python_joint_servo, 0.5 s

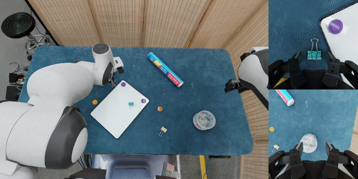R joints 11 -1 -28 -122 -1 120 -68, 513 -402 291, 0 0 -100, 13 -99 0, 50. L joints -10 36 4 -111 -4 146 10, 615 187 28, -1 1 -100, -86 -52 0, 54. Camera 245 5 861, 37 3 -93, 10 -99 1
right.servo_j([0.199, -0.025, -0.486, -2.127, -0.017, 2.102, -1.187])
right.gripper.move(0.050)
left.servo_j([-0.178, 0.634, 0.071, -1.932, -0.065, 2.551, 0.178])
left.gripper.move(0.054)

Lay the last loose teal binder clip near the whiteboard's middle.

left.servo_j([-0.177, 0.634, 0.068, -1.932, -0.072, 2.558, 0.181])
